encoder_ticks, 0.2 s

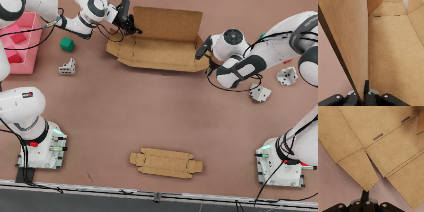R joints 55 12 -16 -147 -9 169 -8, 387 -222 60, 21 4 -98, 83 -54 15, 0. L joints 19 56 -47 -106 -29 156 110, 597 151 51, -1 -77 -64, -100 5 -3, 4. Camera -302 3 1166, 39 1 -92, 7 -100 2
2677,2188,1866,371,1941,3971,1962,0,2260,2684,1515,843,1723,3823,3304,4

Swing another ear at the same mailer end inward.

2643,2211,1899,438,1971,3931,1914,0,2261,2688,1519,842,1721,3823,3300,0
